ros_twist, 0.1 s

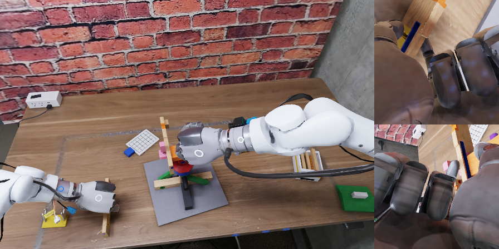R 463 -7 303, 86 9 -51, 7 -100 -5, 27, tips -57 -147 230, -54 -181 230, -26 -147 133, -5 -150 127, 11 -158 120. L 437 278 25, 50 0 -87, 0 -100 0, 23, tips -71 152 216, -70 183 216, -34 149 119, -14 153 120, 4 157 115. Camera 41 66 873, 64 -10 -76, -15 -99 0

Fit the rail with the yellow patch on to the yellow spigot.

right_twist: {linear: {x: 0.000, y: 0.000, z: 0.000}, angular: {x: 0.00, y: 0.00, z: 0.00}}
right_gripper: {position: 0.029}
right_thumb: {thumb_x: 0.000, thumb_y: 0.000, thumb_z: 0.000}
right_index: {index_x: 0.000, index_y: 0.000, index_z: 0.000}
right_middle: {middle_x: 0.000, middle_y: 0.000, middle_z: 0.000}
right_ring: {ring_x: 0.000, ring_y: 0.000, ring_z: 0.000}
right_little: {little_x: 0.000, little_y: 0.000, little_z: 0.000}
left_twist: {linear: {x: 0.012, y: -0.008, z: -0.019}, angular: {x: 0.00, y: 0.00, z: 0.00}}
left_gripper: {position: 0.018}
left_thumb: {thumb_x: 0.000, thumb_y: 0.000, thumb_z: 0.000}
left_index: {index_x: 0.000, index_y: 0.000, index_z: 0.000}
left_middle: {middle_x: 0.000, middle_y: 0.000, middle_z: 0.000}
left_ring: {ring_x: 0.000, ring_y: 0.000, ring_z: 0.000}
left_little: {little_x: 0.000, little_y: 0.000, little_z: 0.000}
